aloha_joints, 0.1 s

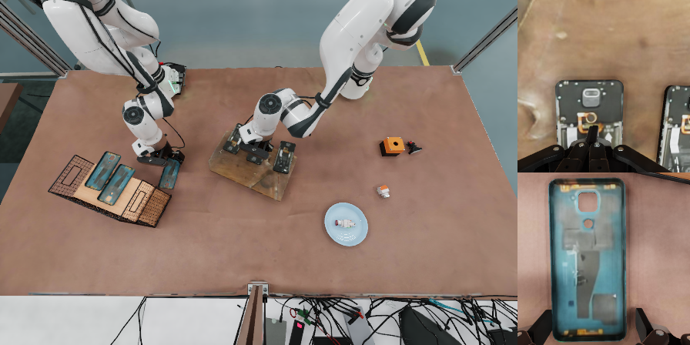R joints 15 18 -2 -151 -12 174 33, 418 -419 4, 8 -3 -100, -13 -99 1, 89. L joints -32 33 -21 -109 6 144 -32, 392 7 78, -6 -15 -99, -37 -91 16, 0. Camera 824 30 934, -35 -2 -94, 0 100 -2
[-0.562, 0.584, -0.361, -1.904, 0.106, 2.517, -0.550, 0.00, 0.267, 0.320, -0.038, -2.642, -0.209, 3.034, 0.579, 0.99]

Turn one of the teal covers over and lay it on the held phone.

[-0.562, 0.584, -0.361, -1.904, 0.106, 2.517, -0.550, 0.00, 0.236, 0.298, -0.004, -2.659, -0.200, 3.034, 0.573, 1.00]
